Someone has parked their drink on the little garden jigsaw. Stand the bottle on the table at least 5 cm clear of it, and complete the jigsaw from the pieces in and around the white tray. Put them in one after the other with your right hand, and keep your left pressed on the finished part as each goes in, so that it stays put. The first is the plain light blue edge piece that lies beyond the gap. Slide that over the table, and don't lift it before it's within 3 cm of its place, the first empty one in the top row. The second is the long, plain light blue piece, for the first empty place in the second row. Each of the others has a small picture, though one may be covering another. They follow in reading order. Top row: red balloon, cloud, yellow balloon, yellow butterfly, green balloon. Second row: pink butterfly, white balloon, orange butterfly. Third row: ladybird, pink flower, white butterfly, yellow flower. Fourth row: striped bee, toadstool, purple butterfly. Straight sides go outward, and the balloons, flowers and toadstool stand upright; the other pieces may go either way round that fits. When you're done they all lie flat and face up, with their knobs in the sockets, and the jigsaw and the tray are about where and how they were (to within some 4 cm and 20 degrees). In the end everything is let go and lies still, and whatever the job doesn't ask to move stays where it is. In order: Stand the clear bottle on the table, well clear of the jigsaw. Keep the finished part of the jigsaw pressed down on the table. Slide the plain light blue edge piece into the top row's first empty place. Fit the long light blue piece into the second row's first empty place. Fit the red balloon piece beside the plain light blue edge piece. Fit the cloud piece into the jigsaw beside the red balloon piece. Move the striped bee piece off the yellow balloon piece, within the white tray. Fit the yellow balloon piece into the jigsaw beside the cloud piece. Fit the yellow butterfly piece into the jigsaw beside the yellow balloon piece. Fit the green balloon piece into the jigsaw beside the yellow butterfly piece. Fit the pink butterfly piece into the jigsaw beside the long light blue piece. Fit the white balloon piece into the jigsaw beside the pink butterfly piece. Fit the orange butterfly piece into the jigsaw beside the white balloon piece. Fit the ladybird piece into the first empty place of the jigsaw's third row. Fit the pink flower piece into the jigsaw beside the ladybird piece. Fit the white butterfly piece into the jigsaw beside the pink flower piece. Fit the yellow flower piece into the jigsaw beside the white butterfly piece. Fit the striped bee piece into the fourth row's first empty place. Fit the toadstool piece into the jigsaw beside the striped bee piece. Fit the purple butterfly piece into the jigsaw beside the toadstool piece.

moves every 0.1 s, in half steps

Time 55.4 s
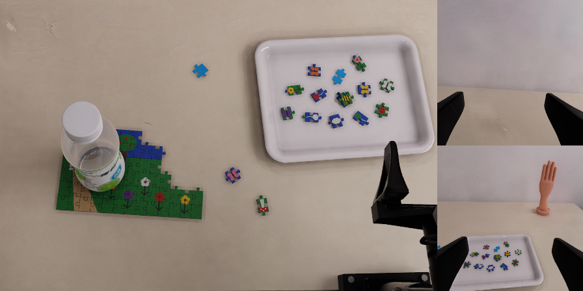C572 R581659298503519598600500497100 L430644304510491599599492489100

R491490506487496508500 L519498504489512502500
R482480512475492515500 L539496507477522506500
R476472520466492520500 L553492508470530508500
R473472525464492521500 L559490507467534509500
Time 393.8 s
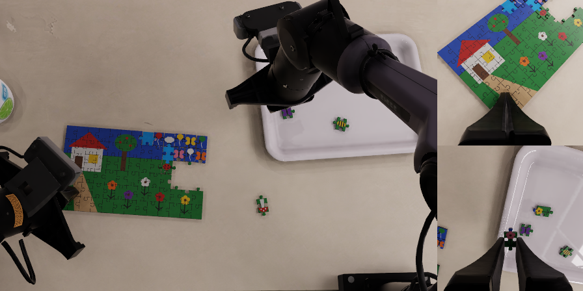C572 R541696323502600500596498528013 L471706294541585532564498423000

R447508464499512502500 L490508493
R446508462498512503500 L490508493
R441508459498514503500 L490508493
R428506453498516503500 L490508493
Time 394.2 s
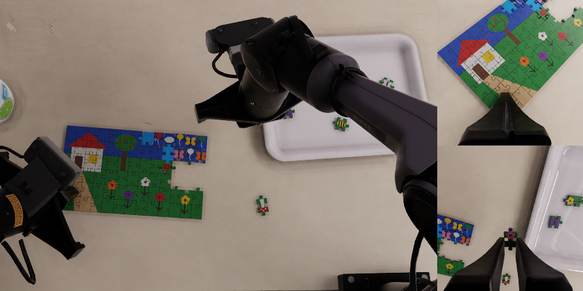C572 R532696317502600500597498523013 L471706294541585532564498423000

R445506464499512502500 L490508493
R442506467499512502500 L490508493
R437506464499514502500 L490508493
R428508457497516501500 L490508493
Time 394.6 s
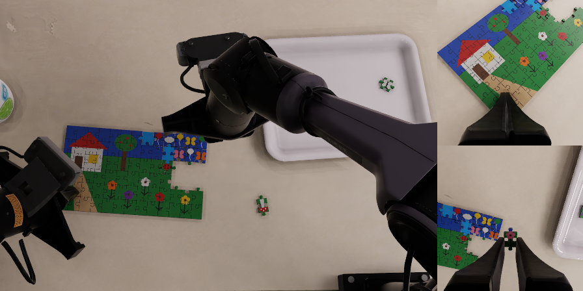C572 R521695311501600502599499517013 L471706294541585532564498423000

R446510465497512501500 L490508493
R447512464496512499500 L490508493
R442512460494514498500 L490508493
R436512456494516498500 L490508493
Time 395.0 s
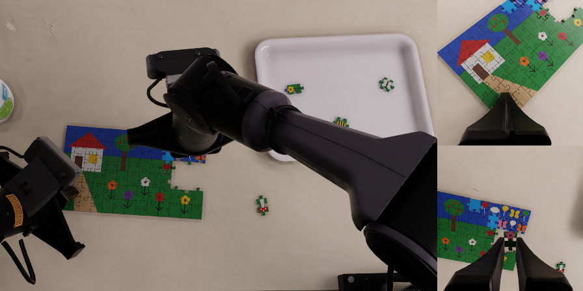C572 R511695306500600502599500512013 L471706294541585532564498423000

R452512464494512498500 L490508493
R463524469496514499500 L490508493
R471532475496516499500 L490508493
R474534477497516498500 L490508493
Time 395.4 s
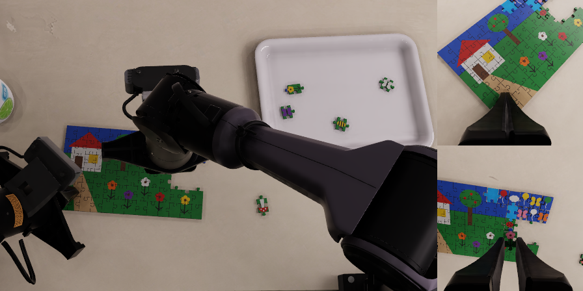C572 R504697301501600500600499505013 L471706294541585532564498423000

R485536487497514498500 L490508493
R495536497497514501500 L490508493
R502534501497512501500 L490508493
R504534501497512501500 L490508493
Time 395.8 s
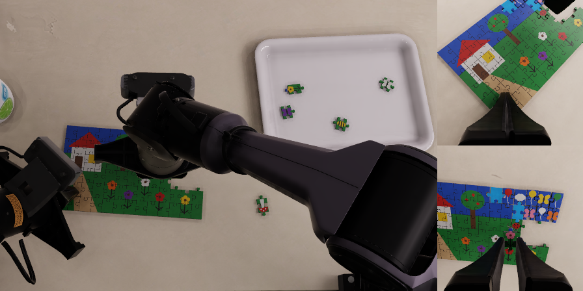C572 R502700301500600501600500500013 L471706294541585532564498423000

R508530498497510498500 L490508493
R516530499497510498500 L490508493
R519530501497508498500 L490508493
R520532502497510498500 L490508493
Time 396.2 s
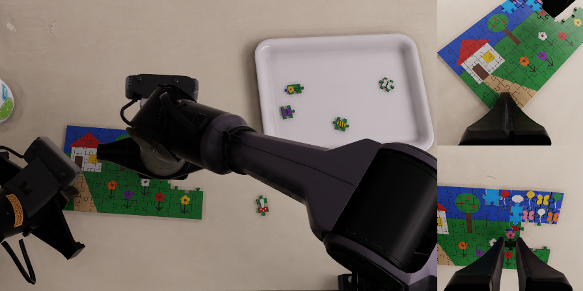C572 R503702301500600501600500496013 L471706294541585532564498423000

R516528501497508498500 L490508493
R513524499497506498500 L490508493
R512522496495506497500 L490508493
R512520496495504497500 L490508493
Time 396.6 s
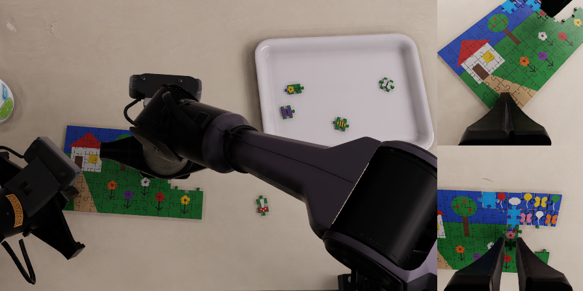C572 R503703301500600501600500495013 L471706294541585532564498423000

R512520496497504498500 L490508493
R511520495497504498500 L490508493
R507516497 L490508493
R504510498 L490508493
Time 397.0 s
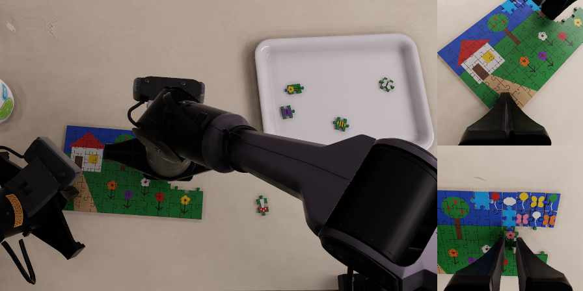C572 R505705301501600500600499494013 L471706294541585532564498423000

L490508493
L490508493
L490508493
L490508493
L490508493
L490508493
R506502499 L490508493
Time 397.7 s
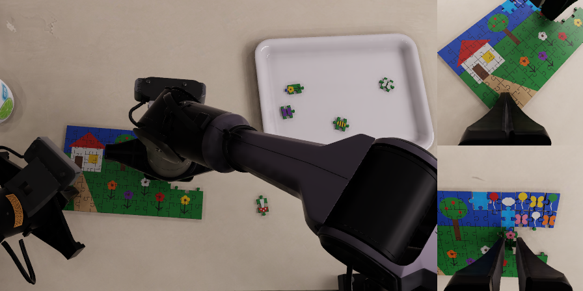C572 R505705301501600500600499493013 L471706294541585532564498423000

R510506500 L490508493
R510506500500502500500 L490508493
R510504500 L490508493
R510504500 L490508493
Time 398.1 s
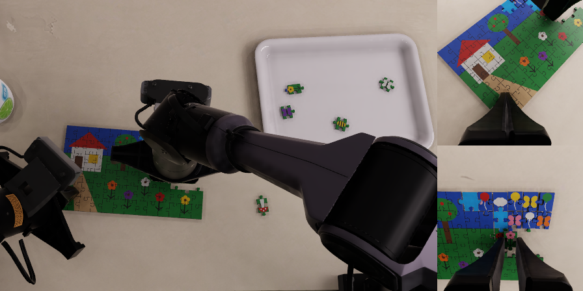C572 R507707300502600499600498492013 L471706294541585532564498423000

R510502500 L490508493
R504496501 L490508493
R502496501 L490508493
R502496501 L490508493
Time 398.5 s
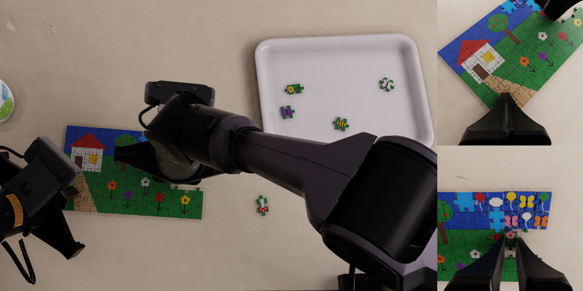C572 R508707300501600499600499491013 L471706294541585532564498423000

R502496501 L490508493
R502496501 L490508493
R502496501 L490508493
R500496500 L490508493
R500496500 L490508493
R497496501 L490508493
R497496501 L490508493
L490508493
L490508493
L490508493
L490508493
R489494502 L490508493
R483492503 L490508493
